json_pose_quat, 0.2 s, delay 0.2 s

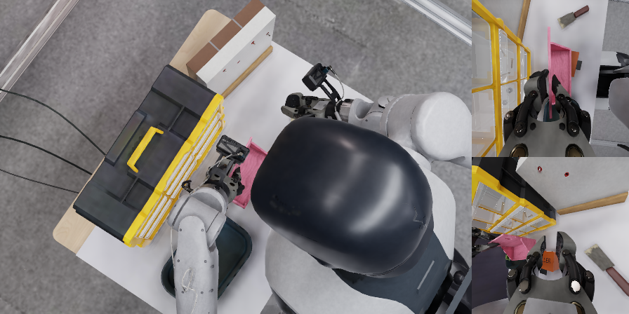R 244 -246 194, 85 26 -45, -5 -81 -58, 19. L 268 -41 224, 3 -61 -79, -100 -6 0, 5. Camera 163 116 1601, 8 -13 -99, -85 -53 0
{"right": {"position": [0.244, -0.246, 0.194], "rotation": [0.252, -0.833, 0.172, -0.461], "gripper": 0.019}, "left": {"position": [0.268, -0.041, 0.224], "rotation": [0.223, 0.688, -0.650, 0.235], "gripper": 0.005}}

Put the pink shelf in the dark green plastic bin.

{"right": {"position": [0.271, -0.212, 0.193], "rotation": [0.410, -0.717, 0.314, -0.467], "gripper": 0.020}, "left": {"position": [0.258, 0.056, 0.212], "rotation": [0.225, 0.673, -0.666, 0.231], "gripper": 0.000}}
